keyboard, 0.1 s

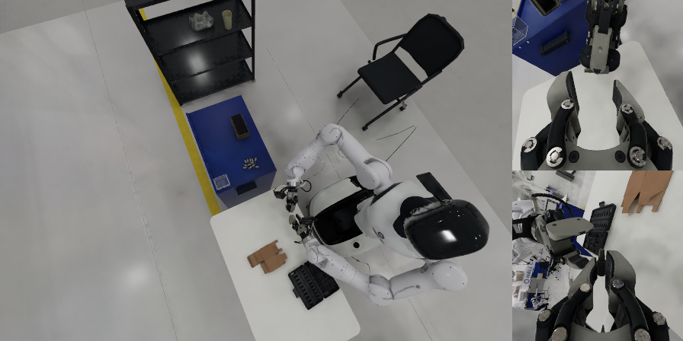R 215 1342 176, -8 26 -96, -48 84 26, 10. L 228 1329 137, -39 36 85, 87 44 22, 42. Camera 1531, 0 95 30, 100 0 0

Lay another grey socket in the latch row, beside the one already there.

R> x10 L> a2 f3 w4 z2
